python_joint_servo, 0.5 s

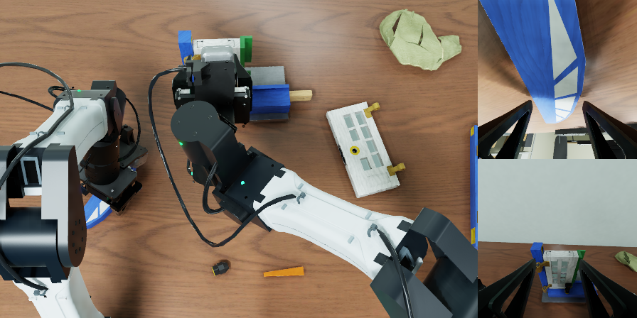R joints 52 109 72 22 48 12, 422 76 256, 98 4 -17, 4 -100 -1, 61. L joints -1 116 69 -61 -10 30, 276 284 23, -29 18 -94, -52 -85 0, 71. Camera 34 36 901, 34 0 -94, 0 -100 0
right.servo_j([0.908, 1.895, 1.260, 0.382, 0.837, 0.205])
right.gripper.move(0.061)
left.servo_j([-0.009, 2.016, 1.208, -1.060, -0.177, 0.531])
left.gripper.move(0.071)

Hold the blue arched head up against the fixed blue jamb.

left.servo_j([-0.003, 2.019, 1.202, -1.054, -0.175, 0.528])
